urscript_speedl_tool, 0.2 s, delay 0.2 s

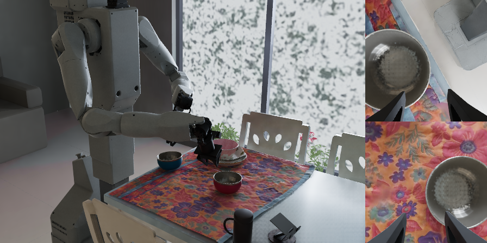R 124 784 1629, 24 91 34, 88 -5 -48, 43. L -60 806 1911, -32 92 -23, -37 10 93, 47. Base. Head 0 56. Camera 908, 0 34 94, 100 0 0

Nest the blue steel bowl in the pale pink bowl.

speedl(in_tool([0.000, 0.000, 0.000, 0.00, 0.00, 0.00]), a=5) # right
rq_move(131) # right
speedl(in_tool([0.012, 0.020, 0.091, -0.09, 0.04, 0.01]), a=5) # left
rq_move(165) # left
set_base([0.000, 0.000, 0.00])
set_head([0.00, 0.00])
